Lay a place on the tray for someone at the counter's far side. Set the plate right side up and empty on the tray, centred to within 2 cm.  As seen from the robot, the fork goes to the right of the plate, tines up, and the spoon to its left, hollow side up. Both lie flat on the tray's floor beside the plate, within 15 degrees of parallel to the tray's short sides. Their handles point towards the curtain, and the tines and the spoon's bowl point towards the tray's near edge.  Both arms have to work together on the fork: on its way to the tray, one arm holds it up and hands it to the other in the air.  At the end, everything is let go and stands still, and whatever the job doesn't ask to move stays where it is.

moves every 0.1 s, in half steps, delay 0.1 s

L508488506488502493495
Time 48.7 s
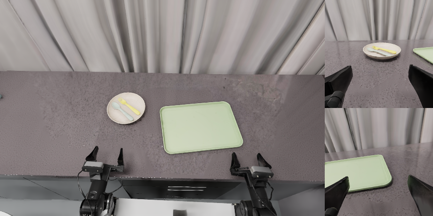C555 R587694329499509600599510500100 L446696336509512599600502491100

L515476509473504485495
L521460519465504478492
L523442525464504474493
L524444533462500472492
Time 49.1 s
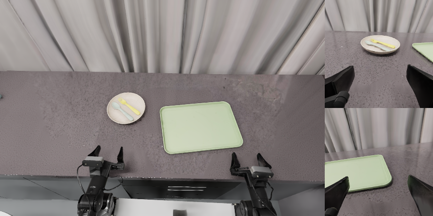C555 R587694329499509600599510500100 L447695338511529595599493490090

L524448539460498474494
L523454547461492476492
L521456553461488476493
L519462561463482480492
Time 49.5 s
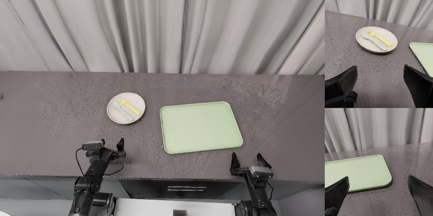C555 R587694329499509600599510500100 L450690344514548587598481495081

L518466567463478486493
L516474573465474490492
L516478577465472492492
L519486581470468494492
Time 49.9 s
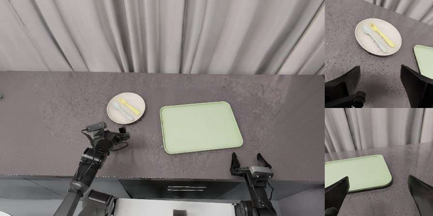C555 R587694329499509600599510500100 L454688356507568573596474514068

L517490583472466498492
L509488556482474499495
L509492554486472503492
L511496557486470505493
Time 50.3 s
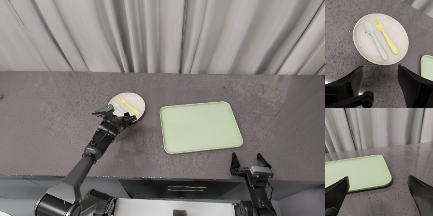C555 R587694329499509600599510500100 L457691368498579561592477532057

L509492550490472505500
L507496552492470506492
L509498556493466510495
L505494548495468510500
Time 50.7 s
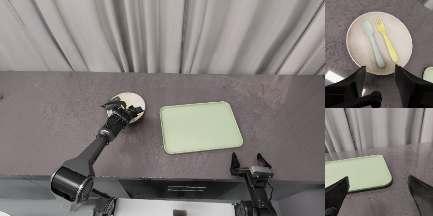C555 R587694329499509600599510500100 L462696379488584553587483547048

L505498546499466512492
L502496542501466514495
L502494540501466514500
L491478523503474512500
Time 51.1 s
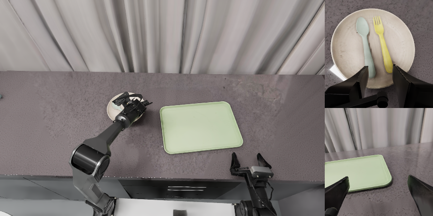C555 R587694329499509600599510500100 L465703388478585547580488558042

L489470515507478512495
L487466511509478514495
L487464511509478514493
L484462507509480514500
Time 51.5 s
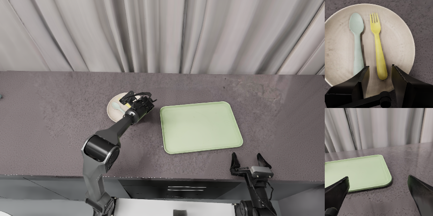C555 R587694329499509600599510500100 L469708393471585544575491566036

L480456501509482512500
L478452501509484512500
L478448501509484512500
L478448501509484512500
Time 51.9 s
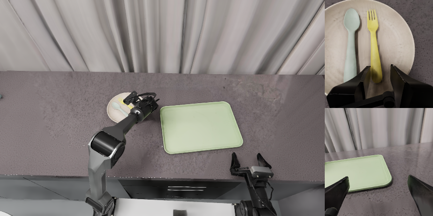C555 R587694329499509600599510500100 L470711395468584543572492569034

L478448499509484512500
L478444495509486512500
L475442491509488512500
L475442487507490510500
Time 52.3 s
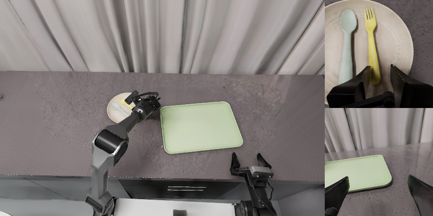C555 R587694329499509600599510500100 L470712397465584543570493571034

L475442487507490510500
L475442487507490510500
L475442487507492510500
L475446487506492508500
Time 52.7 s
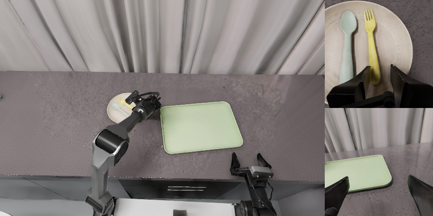C555 R587694329499509600599510500100 L470711397463583543569493572034

L477456489504492506500
L484472493502494504500
L492488494
L496498496
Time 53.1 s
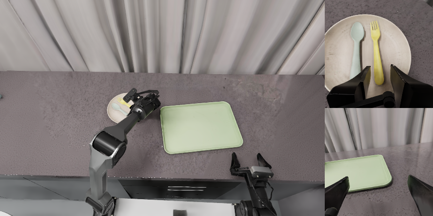C555 R587694329499509600599510500100 L468705396461581544567493574034

hold
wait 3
L492524508498490500500
L483544515498482502500
L483556517498480502500
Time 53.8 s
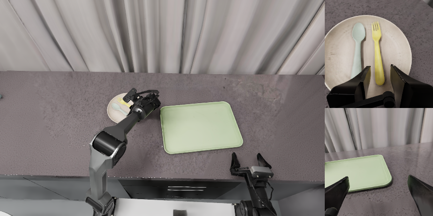C555 R587694329499509600599510500100 L468706396460581543566493575034

L483560513498484502500
L486546509498490500500
L490538507
L492528504498498500495
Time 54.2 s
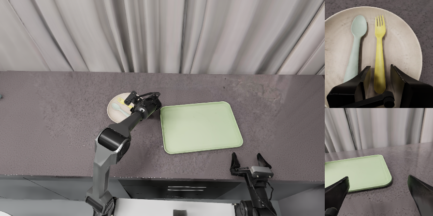C555 R587694329499509600599510500100 L466713397456581539560494580034

L494520502498500502495
L494514500498500502492
L494514500498500500492
L494514500498498500492
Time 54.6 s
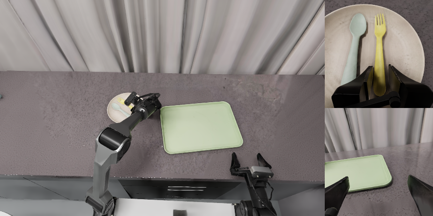C555 R587694329499509600599510500100 L466714398456580540560494580024

L494512500498498500492
L496512500498498500492
L498512498498500500492
L498510498498500500495
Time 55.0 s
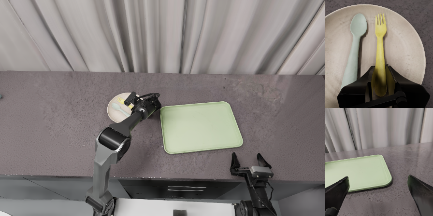C555 R587694329499509600599510500100 L466714398456580540559493580019

L498510498498500500495
L498492498498500500506
L498474498
L498444498498512500500
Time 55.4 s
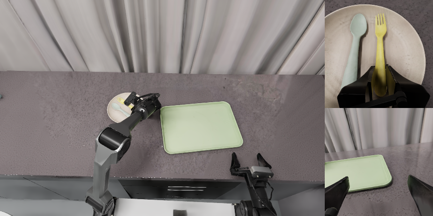C555 R587694329499509600599510500100 L465714398456580540559493580019

L500416498498524500500
L500420500500520500500
L502438500504512500500
L502460500
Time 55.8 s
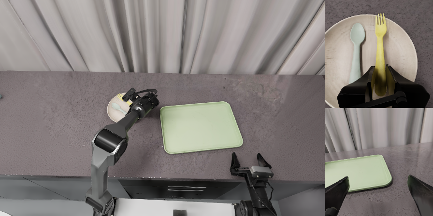C555 R587694329499509600599510500100 L465707398459581542567496574019

L504470498
L504472498
L504472498
L504476500
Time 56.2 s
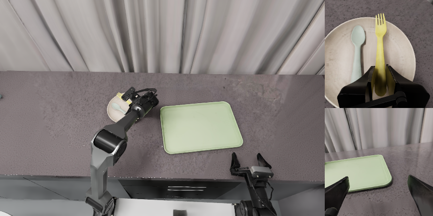C555 R587694329499509600599510500100 L465706398459581542567496574019

L502482502
L504490502
L504498500
hold
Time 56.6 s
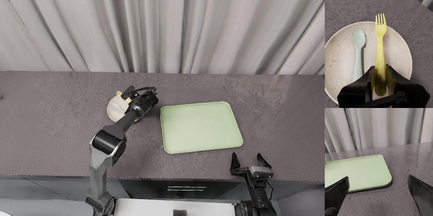C555 R587694329499509600599510500100 L465704398459581543567495574019

hold
R494494504490496493500 L509500489498516500500
R486488509479492487500 L515500479498532500500
R479478513473488481495 L521500473498546500500
R475454515477484479495 L525502475500552500500
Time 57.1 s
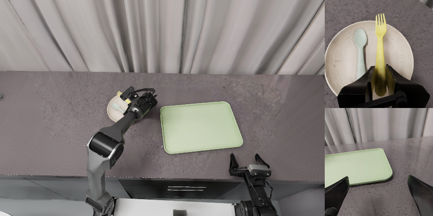C555 R586697329497520598600507502099 L465703395463581545573496568019

R471444520481482479492 L527502474500552500500
R469446522481480481493 L527504474500552500500
R465450524481478481492 L529506474500552500500
R463452526481476481495 L531506474500554498500
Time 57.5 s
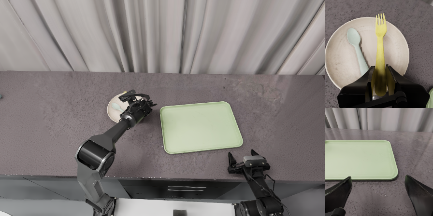C555 R582695331490536593599498512089 L467702390476581553589497545019

R461452526483474481494 L531506474500554498500
R460454528483474483500 L531506476500552498500
R456456529485472485495 L531506476500552498500
R454458529485470487500 L531506478502552496500
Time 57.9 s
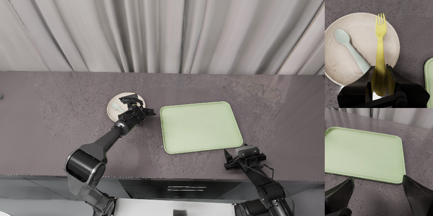C555 R576693335482551584596490526082 L471701384491582557598499518019

R450458529487466489494 L533506478502552494500
R448460531487466489500 L535506480502552494500
R444462529489464491495 L537504480502550494500
R444462529489466491500 L537502482504550492500
